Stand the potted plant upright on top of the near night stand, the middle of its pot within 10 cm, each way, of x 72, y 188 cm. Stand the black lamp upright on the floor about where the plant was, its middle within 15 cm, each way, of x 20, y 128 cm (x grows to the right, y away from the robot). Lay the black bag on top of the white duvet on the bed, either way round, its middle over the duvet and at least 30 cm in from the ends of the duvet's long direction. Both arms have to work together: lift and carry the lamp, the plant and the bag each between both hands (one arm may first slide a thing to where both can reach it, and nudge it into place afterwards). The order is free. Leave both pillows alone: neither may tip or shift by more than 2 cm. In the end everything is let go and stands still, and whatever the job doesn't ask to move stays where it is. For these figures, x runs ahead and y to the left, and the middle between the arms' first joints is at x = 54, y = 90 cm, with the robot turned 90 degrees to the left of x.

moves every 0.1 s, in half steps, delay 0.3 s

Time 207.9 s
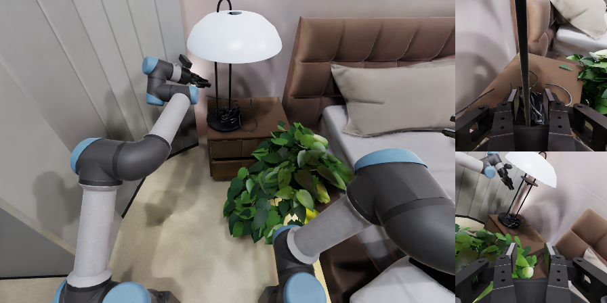C547 R647593363438528574559454567035 L478644496576551540547500412032

R262452583472470521500
R229448572468466521500
R276458554473472518500
R258456539471472517500
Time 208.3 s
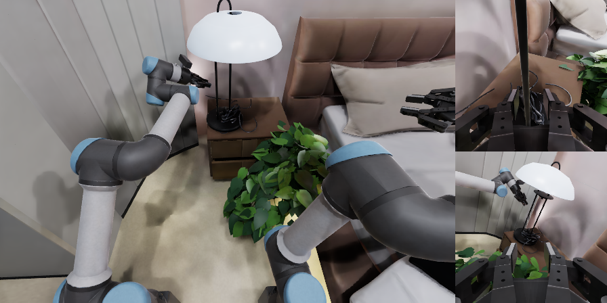C547 R620587378427528562553468578035 L478644496576551540547500412032

R261458523471472517500
R268462508471472515500
R291466498475476512500
R339474492481480510500
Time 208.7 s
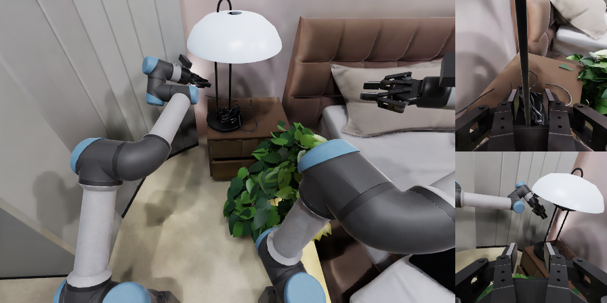C547 R591582385417529548545482587035 L478644496576551540547500412032

R391482491486488505500
R435490492492492503500
R463494495
R480496496
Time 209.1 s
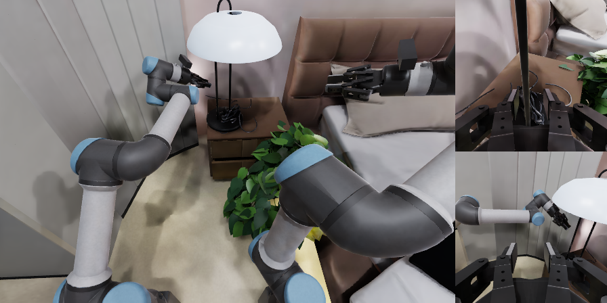C547 R570578385412529538537492592035 L478644496576551540547500412032

R488498497
R492498497
R494498497
R496498498
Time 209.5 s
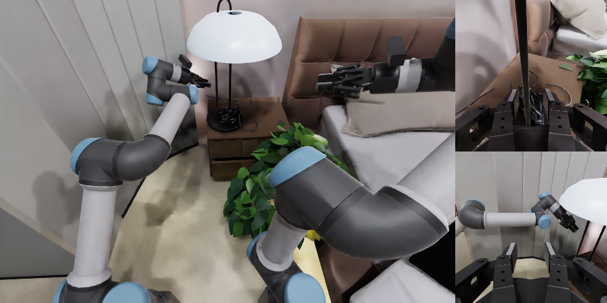C547 R565578385411529535535494593035 L478643496576551540547500412032

hold
hold
hold
R500504502
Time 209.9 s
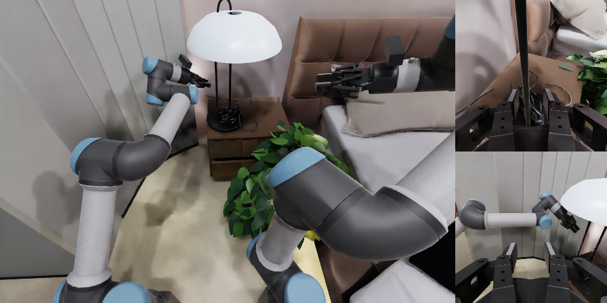C547 R564577384411529535535495594035 L478643496576551540547500412032

R500514504498498498500
R499528508494496495500
R499546512491492491500
R497566516487488485500
R496586522484484481500
R492604529480482478500
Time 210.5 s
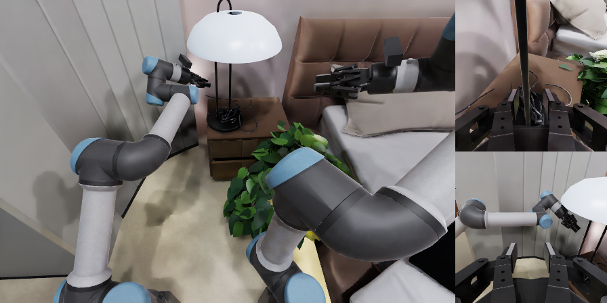C547 R563579385411531534534496594035 L478643496576551540547500412032

R491620537477480472500
R490634543475480468500
R488646551475482464500
R489654557476484460500
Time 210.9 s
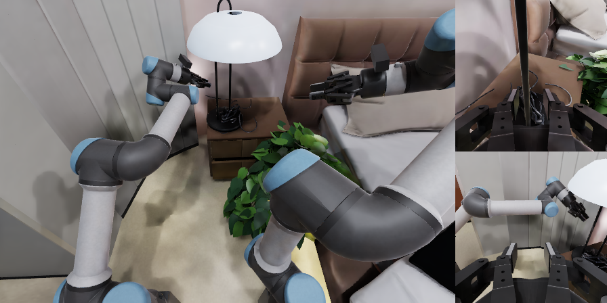C547 R563588387412538527528499596035 L478643496576551540547500412032

R486660565476486458500
R484664570478490454500
R479662576482494453500
R475660578484498451500
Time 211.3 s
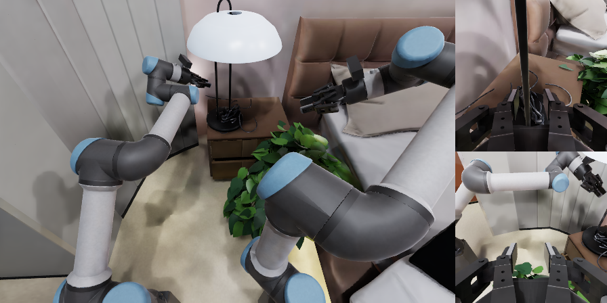C547 R561607393418555514520506598035 L478643496576551540547500412032

R471654581488502453500
R467644581492504455500
R465634579496508456500
R460622576501510460500
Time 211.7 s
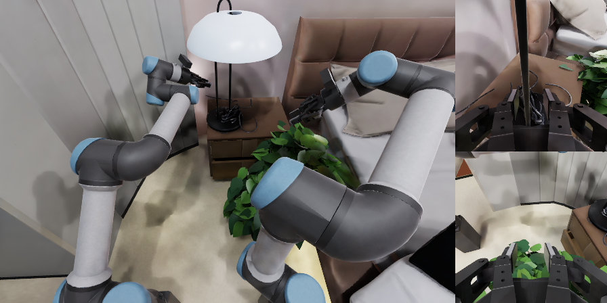C547 R558623401428569507519510598035 L478643496576551540547500412032

R460610572503512464500
R459596564503512468500
R463582557506512471500
R466568549506512477500
